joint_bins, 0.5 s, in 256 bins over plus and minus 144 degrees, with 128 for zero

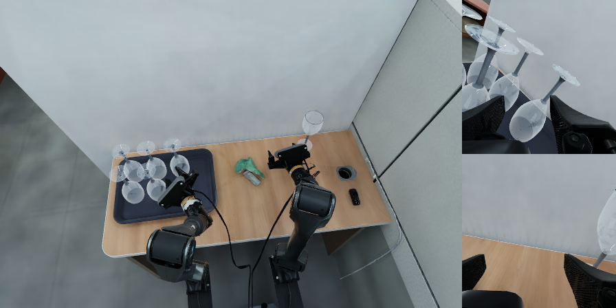R joints -27 99 -34 -46 -44 19, 412 -216 121, 92 14 -36, 18 -98 7, 99. L joints -21 82 -14 -52 -62 -12, 321 207 166, 89 42 -17, 44 -72 54, 55. Camera -173 26 1047, 54 -4 -84, -11 -99 -3

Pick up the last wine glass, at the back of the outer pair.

126 126 122 146 136 125 254 118 128 127 133 128 90 143
